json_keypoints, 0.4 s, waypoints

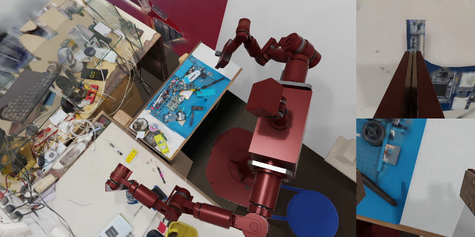R 333 -425 111, 24 0 -97, -2 -100 -1, 74. L 580 432 44, 0 0 -100, -90 -43 0, 0. Camera 298 379 1438, 10 -28 -96, -94 -35 0
{"right": {"points": [303.5, -424.8, 227.2, 334.0, -377.7, 111.1, 331.7, -471.7, 110.5]}, "left": {"points": [580.2, 432.2, 163.9, 571.4, 427.5, 43.9, 589.4, 436.2, 43.9]}}

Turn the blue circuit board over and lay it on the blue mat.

{"right": {"points": [302.5, -423.0, 226.6, 332.8, -375.9, 110.5, 330.5, -469.9, 109.9]}, "left": {"points": [578.4, 428.7, 163.9, 570.2, 425.0, 43.9, 588.2, 433.7, 44.0]}}
